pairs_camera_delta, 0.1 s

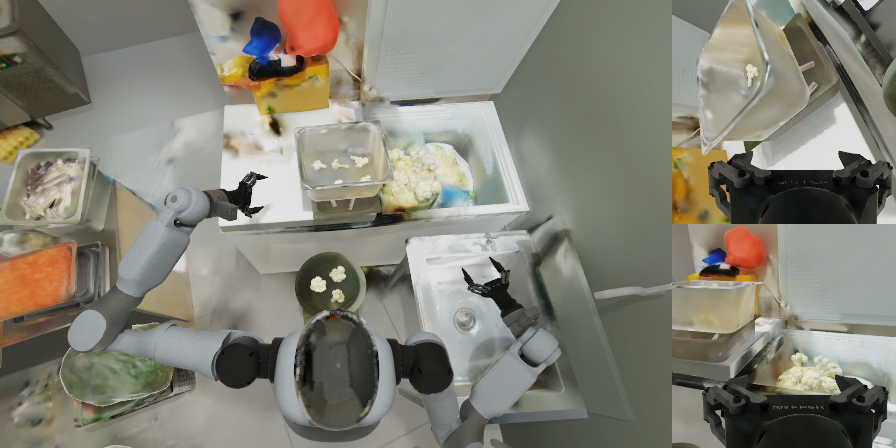R 461 125 1077, -35 -75 56, 93 -32 15, 102. L -230 -105 1075, 50 -22 84, -21 91 36, 102. Camera 1212, 1 -37 -93

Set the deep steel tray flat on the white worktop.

L: position x=+55 y=-14 z=-2 rotation rx=+3.8 ry=-2.4 rz=+12.8
